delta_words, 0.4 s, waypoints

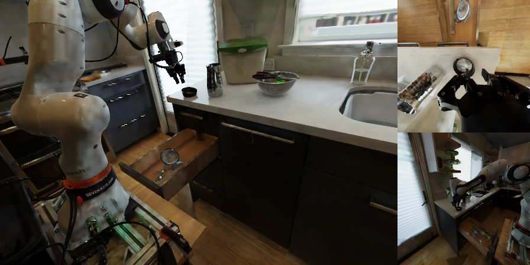R -143 290 1099, 20 98 -2, -73 17 66, 40. Camera 370, -6 50 86, 99 13 0

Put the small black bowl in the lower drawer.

R right 13 down 46 away 8 tipaway 1 open 1
